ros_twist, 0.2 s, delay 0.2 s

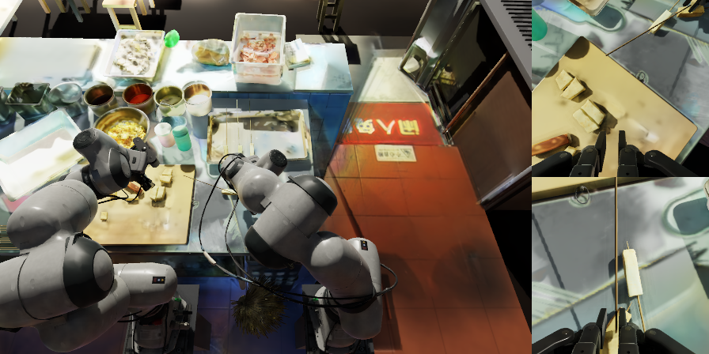R 427 32 53, 8 38 -92, 97 -22 0, 16. L 386 356 220, 15 -19 -97, -77 -64 0, 17. Camera -184 -33 1255, 50 -2 -86, 0 -100 3

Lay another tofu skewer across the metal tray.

right_twist: {linear: {x: 0.000, y: 0.002, z: 0.000}, angular: {x: 0.00, y: 0.00, z: 0.00}}
right_gripper: {position: 0.017}
left_twist: {linear: {x: 0.000, y: 0.000, z: 0.000}, angular: {x: 0.00, y: 0.00, z: 0.00}}
left_gripper: {position: 0.017}
